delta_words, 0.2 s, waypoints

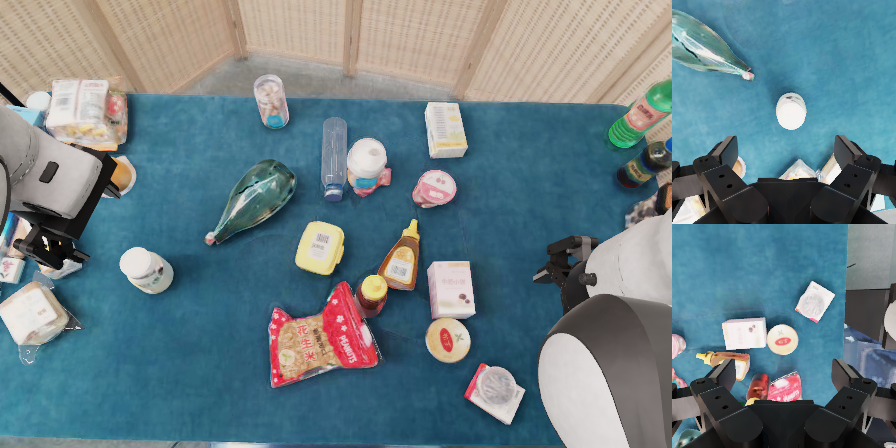R 258 517 91, -2 100 1, -6 1 -100, 85. L -310 554 221, 3 100 4, -28 4 -96, 85. Camera 829, 2 93 37, 100 -2 0

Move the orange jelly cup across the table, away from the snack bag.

L left 51 down 39 away 81 tipnear 2 cw 11 tipleft 2
